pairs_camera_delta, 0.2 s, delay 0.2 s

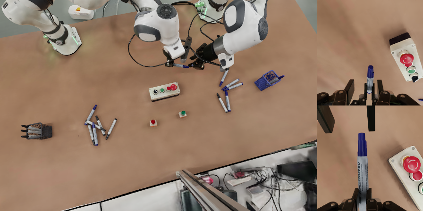R 74 -234 895, 14 29 95, -28 93 -25, 15. L 172 -229 838, -52 10 85, -24 94 -26, 40. Camera 951, 0 -27 -96

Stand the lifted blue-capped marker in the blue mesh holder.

R: position x=+7 y=-2 z=+1 rotation rx=-0.7 ry=-0.6 rz=-1.9 grip=-15 | L: position x=-7 y=-3 z=+0 rotation rx=+0.1 ry=-1.4 rz=+0.4 grip=+1
